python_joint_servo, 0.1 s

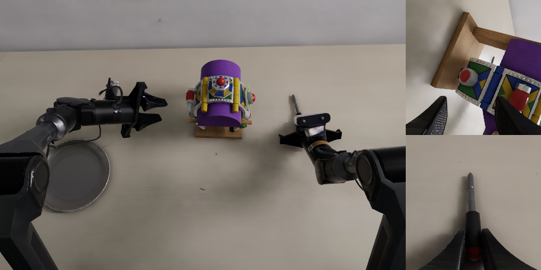R joints 0 125 -42 2 -44 -1, 449 -253 15, 83 8 -55, 10 -100 0, 15. L joints 1 119 -69 -80 56 24, 434 136 122, 32 -80 -51, 37 -39 84, 44. Camera 10 -1 872, 43 3 -90, 1 -100 -3
right.servo_j([-0.005, 2.174, -0.726, 0.031, -0.769, -0.016])
right.gripper.move(0.015)
left.servo_j([0.025, 2.078, -1.202, -1.398, 0.977, 0.417])
left.gripper.move(0.044)

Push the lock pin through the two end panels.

right.servo_j([-0.004, 2.051, -0.718, 0.037, -0.656, -0.021])
right.gripper.move(0.000)
left.gripper.move(0.046)
